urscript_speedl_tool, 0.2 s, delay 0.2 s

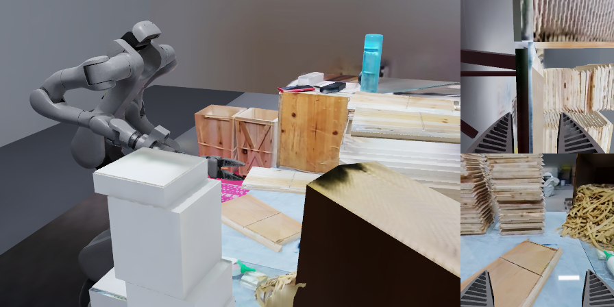R -115 640 1552, 88 36 -30, -33 2 -94, 119. L 54 827 2024, 91 0 -42, 0 -100 0, 60. Camera 833, 0 34 94, 100 0 0

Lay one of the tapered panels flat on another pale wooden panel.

speedl(in_tool([0.000, 0.000, 0.000, 0.00, 0.00, 0.00]), a=5) # right
rq_move(3) # right
speedl(in_tool([0.001, 0.007, 0.104, -0.03, 0.00, -0.01]), a=5) # left
rq_move(148) # left
